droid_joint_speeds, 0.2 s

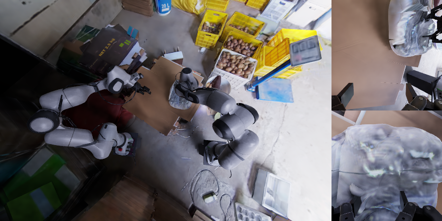R joints 40 28 -6 -103 7 127 122, 520 -85 481, -6 0 -100, -100 2 6, 68. L joints 87 45 -105 -140 15 133 -22, 430 232 614, -8 -54 -84, -13 -83 54, 88. Camera 63 -2 1476, 25 6 -97, 10 -99 -3

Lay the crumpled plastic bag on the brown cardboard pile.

[0.01, 0.22, 0.01, 0.06, 0.04, 0.15, 0.02, 0.68, 0.00, 0.00, 0.00, 0.00, 0.00, 0.00, 0.00, 0.00]
